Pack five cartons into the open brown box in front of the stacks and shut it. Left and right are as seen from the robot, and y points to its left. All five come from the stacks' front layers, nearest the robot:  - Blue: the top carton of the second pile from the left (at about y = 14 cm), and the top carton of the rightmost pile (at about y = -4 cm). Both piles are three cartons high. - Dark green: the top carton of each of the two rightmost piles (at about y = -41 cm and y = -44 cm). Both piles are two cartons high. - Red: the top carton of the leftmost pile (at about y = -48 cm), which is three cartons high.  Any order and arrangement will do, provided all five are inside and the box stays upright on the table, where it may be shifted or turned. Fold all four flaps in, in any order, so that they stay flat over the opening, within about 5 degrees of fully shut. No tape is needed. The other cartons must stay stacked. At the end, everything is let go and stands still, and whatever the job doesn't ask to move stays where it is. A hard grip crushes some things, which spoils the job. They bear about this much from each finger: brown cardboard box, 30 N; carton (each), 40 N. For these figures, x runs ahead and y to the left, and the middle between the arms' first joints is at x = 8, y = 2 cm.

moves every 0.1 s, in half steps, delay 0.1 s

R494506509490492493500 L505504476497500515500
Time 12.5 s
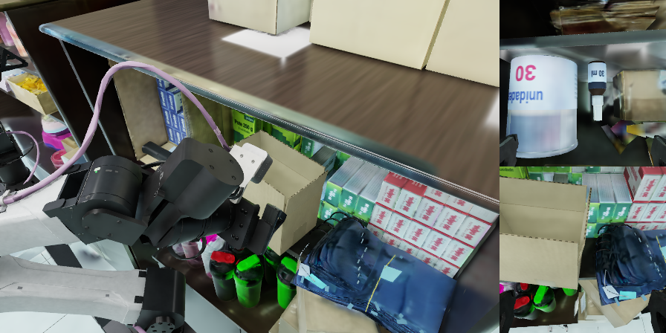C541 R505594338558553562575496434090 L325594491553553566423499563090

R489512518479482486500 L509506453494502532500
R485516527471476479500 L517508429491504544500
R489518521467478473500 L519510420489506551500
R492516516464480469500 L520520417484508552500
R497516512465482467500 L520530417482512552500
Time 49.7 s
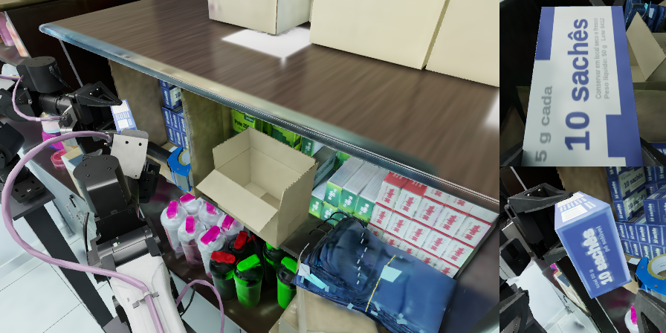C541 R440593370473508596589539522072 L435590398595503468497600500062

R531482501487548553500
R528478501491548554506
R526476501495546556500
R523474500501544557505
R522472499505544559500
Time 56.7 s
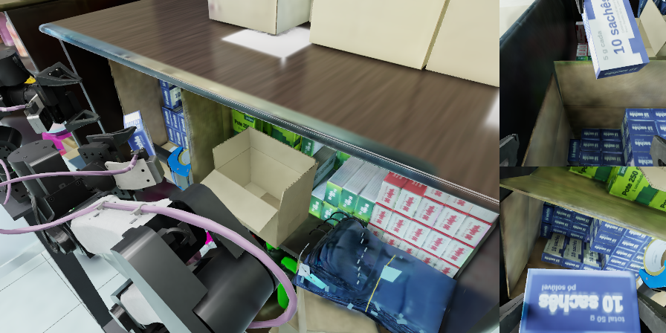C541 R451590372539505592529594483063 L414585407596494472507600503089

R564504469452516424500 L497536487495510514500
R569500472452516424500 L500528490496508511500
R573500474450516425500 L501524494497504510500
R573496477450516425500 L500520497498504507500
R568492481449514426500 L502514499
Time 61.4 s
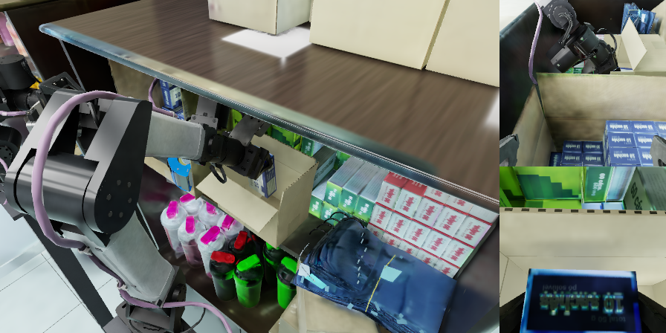C541 R507618395555563555573495432063 L414591404594500465499600500089

R508532514490500513500
R507524512491500512500
R506520511493500508500
R506520508493500508500
R506522508495500506500
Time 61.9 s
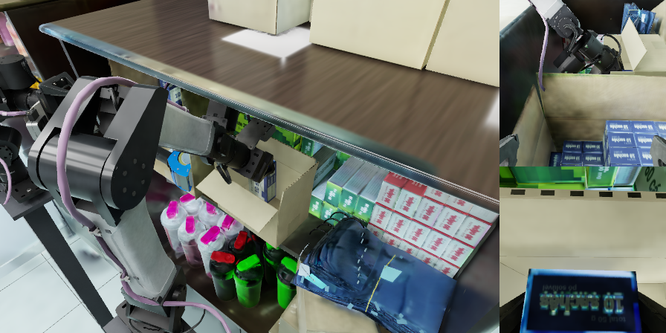C541 R508624397551569552574496433063 L414591404594500465499600500089

R507520510495500506500
R507516510496502505500
R507508512
R506508508
R505508506
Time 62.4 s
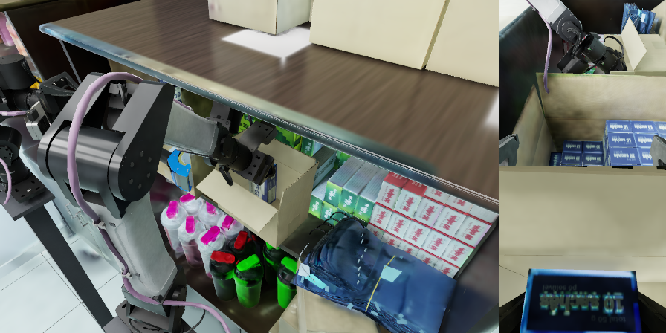C541 R509626398550570551574496433063 L414591404594500465499600500089

R504508505
R504508505
R504508505
R502508503
R500508500
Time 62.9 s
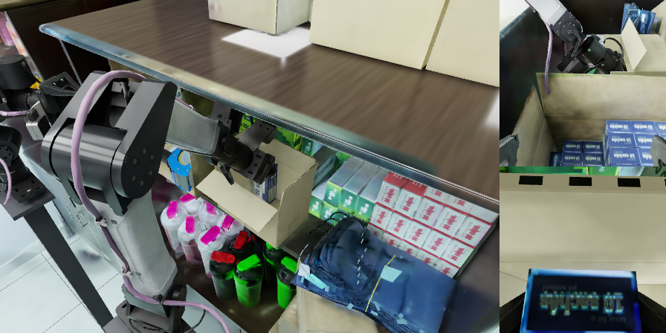C541 R509626399550570551573497432063 L414591404594500465499600500089

R499506496
R498506494
R498506494
R496506495
R496506495
R496506495496498501514
R496506495496498501507
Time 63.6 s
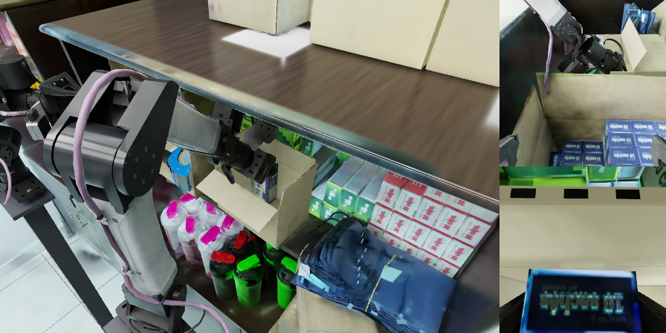C541 R510627399550571550573497432065 L414591404594500465499600500089

R498504497
hold
R502494503
R502494503
R502494503
R491476492
R481456482
R467432463511500492500
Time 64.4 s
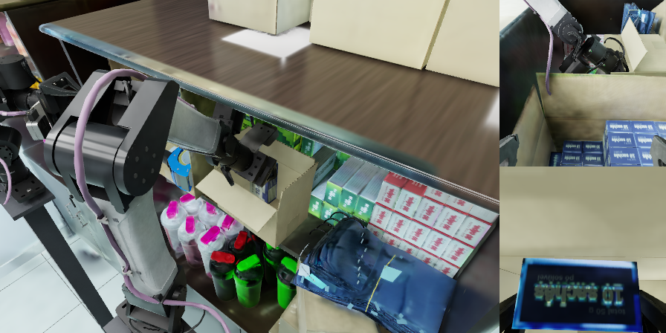C541 R509628397548573548573496432070 L414591404594500465499600500089

R457412450522500483500
R445418434529500475500
R440434425530500470500
R439456433524496469500
R442462444520494467500
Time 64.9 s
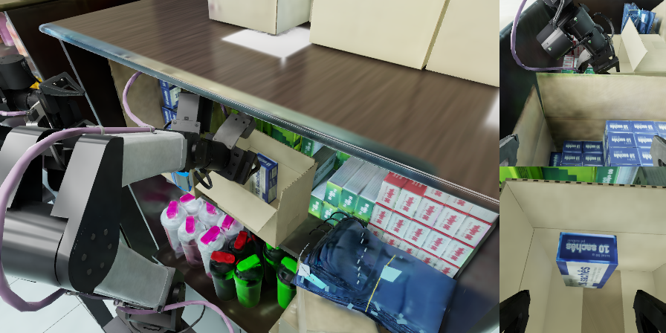C541 R497613388553559561577497437070 L414591404594500465500600500089

R446468453517492469500
R444472457510492467500
R441474462505490464500
R452482466500494467500
R456492476491496462504
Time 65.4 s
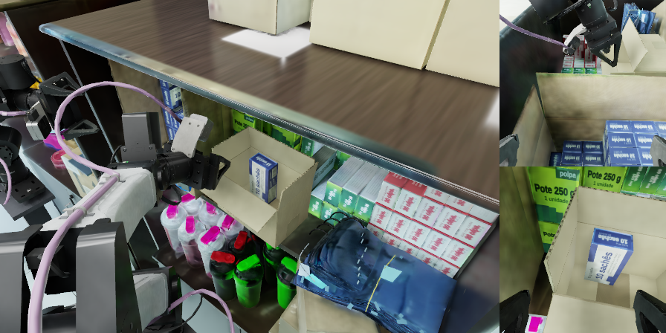C541 R480606382551542575585490448070 L414591404594500465500600500089

R456496486484498457500
R452494504478496451507
R456484518477498450505
R463472531480500450507
R464470535481500452505
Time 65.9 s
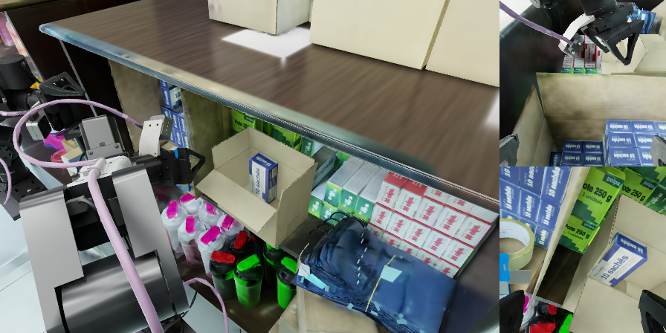C541 R467607384554539575583462460078 L414591404594500465499600500089

R467474535478498451506
R469480536475498451500
R479484536474494452505
R487486535472492453500
R498490534471490452500
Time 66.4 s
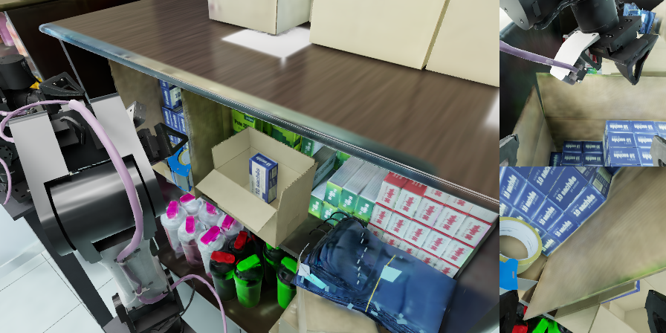C541 R458605393559536572572436473087 L414591404594500465499600500089

R506490538470488455500
R516494541470486455500
R524494545470484457500
R526498548470480460500
R524500552469478463500
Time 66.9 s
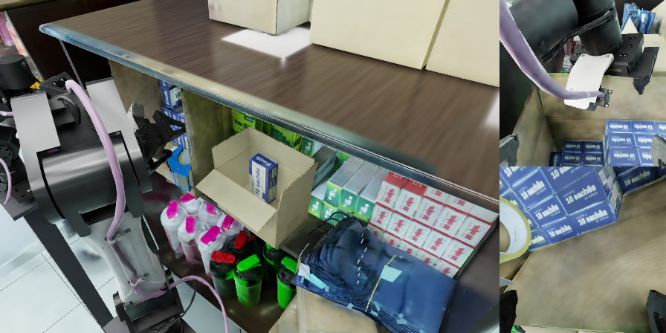C541 R460607400563535569553415495087 L414591404594500465499600500089

R526502553468476464500
R524504555468474464500
R526502558470474467500
R526502558474476469500
R522500556479480476500
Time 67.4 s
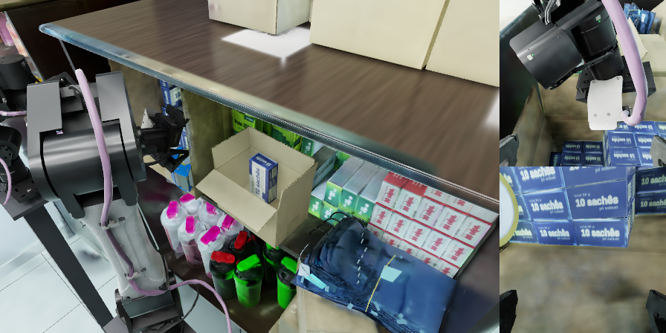C541 R467610409562538568533408521087 L414591404594500465499600500089

R518498549488484484500
R513494540494488492500
R511494534499492496500
R509494528
R508496527
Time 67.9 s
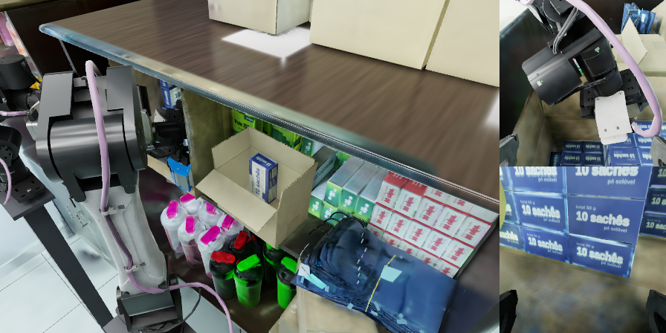C541 R471612416561539569524408532087 L414591404594500465499600500089

R510496523
R510494523
R510492523503498500500
R506492518
R503492513
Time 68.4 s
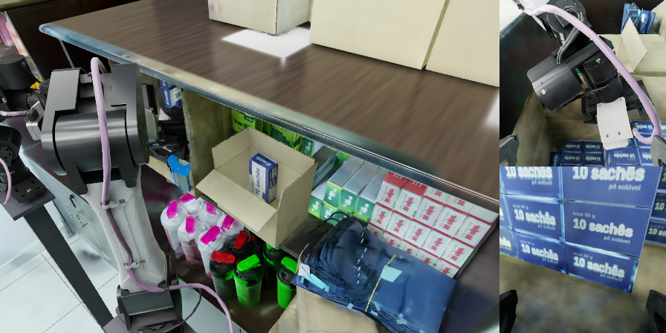C541 R473613419560540569523408533087 L414591404594500465499600500089

R499494508
R500494507
R500494507
R500494507
R501496504
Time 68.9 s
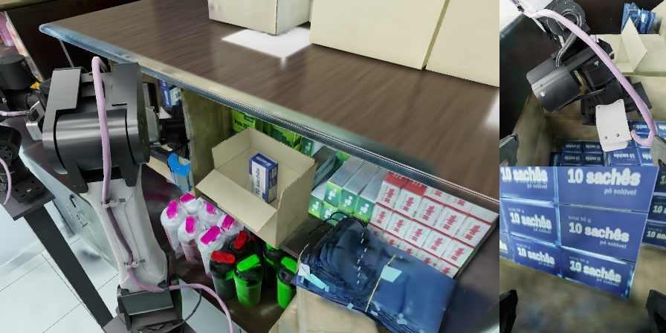C541 R474612420560540570523408533087 L414591404594500465499600500089

hold
hold
hold
hold
hold
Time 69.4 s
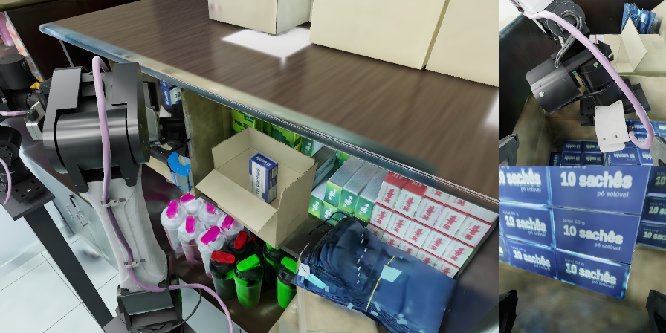C541 R474612421560539570523408532087 L414591404594500465499600500089

R508504514498498501500
R516506531497496502500
R527502542500498503500
R531496547
R520504533501500502500
R510516520498498501500
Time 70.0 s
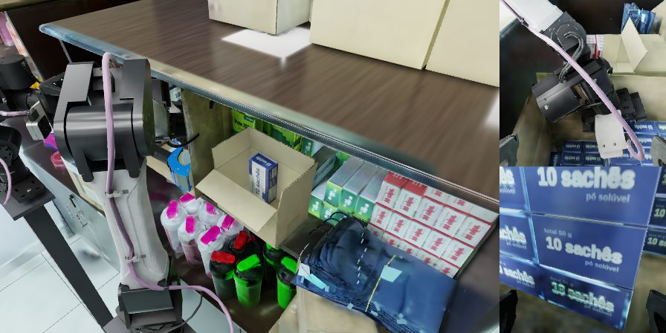C541 R479613427560540570524408532087 L414591404594500465499600500089

R500518507
R500512503
R498502501500500500495
R498500501500500500495
R497502500500500500495
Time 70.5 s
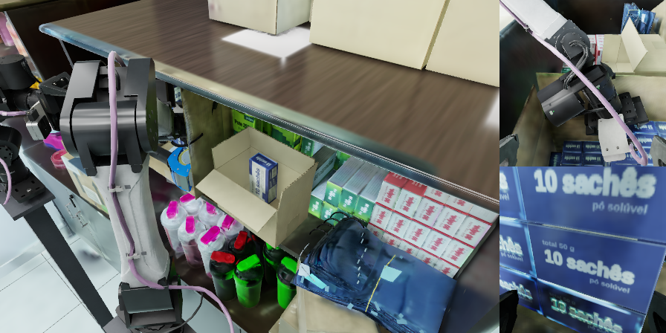C541 R480614429559541570524409533085 L414591404594500465499600500089

R497502500500500500495
R500502500500500500495
R499502498500500500495
R499504498497500500495
R499506498497500500495
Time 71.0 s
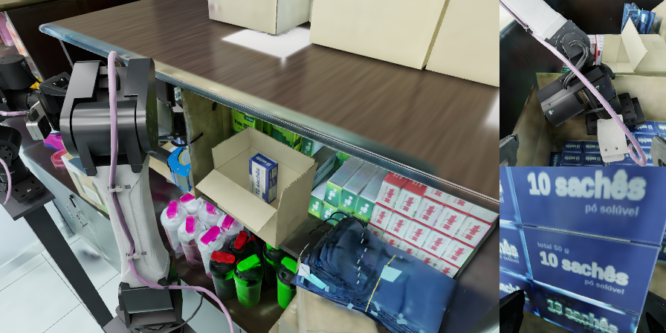C541 R480614429559540570524408532076 L414591404594500465499600500089

R499508496497500500495
R499508496497500500495
R501510494496500501495
R501510494494500499495
R501512494494500499495
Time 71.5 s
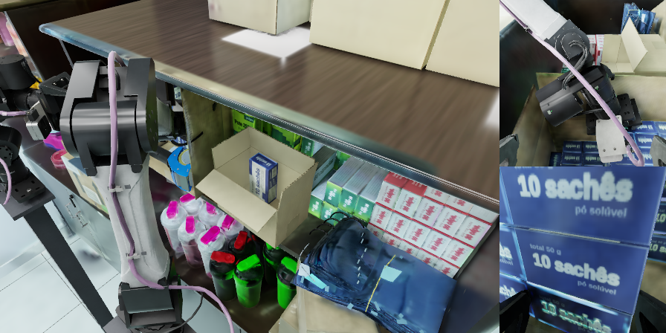C541 R480613429559539570525408530069 L414591404594500465499600500089

R499510496494500499495
R501510494494500499495
R497510490496500498509
R491510484
R489510478498500497500
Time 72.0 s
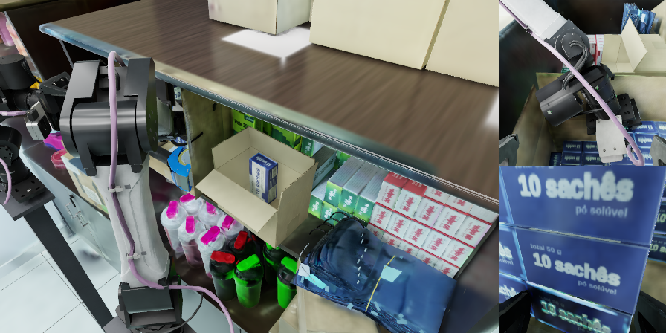C541 R480613429559539570524408531068 L414591404594500465499600500089

R488512474
R484512469500500497500
R481510469
R485510474
R490510480
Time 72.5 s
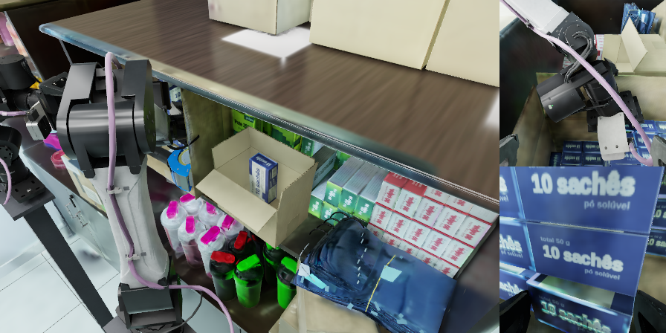C541 R478613427561536571523407528068 L414591404594500465499600500089

R493512485496498501522
R493510485496498501522
R493504488498498501513
R495492496
R496492498
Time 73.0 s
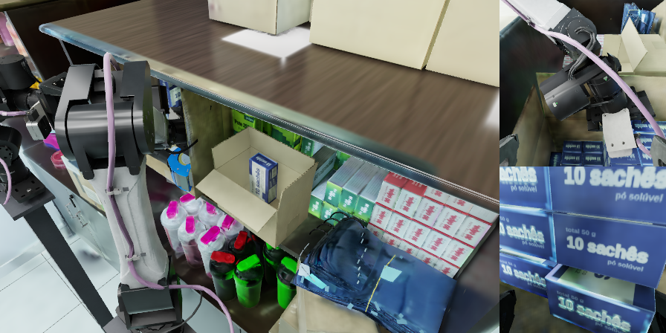C541 R477616425561538570522408531089 L414591404594500465499600500089

R497494500
R498482501
R498472501
R500472503
R499474506
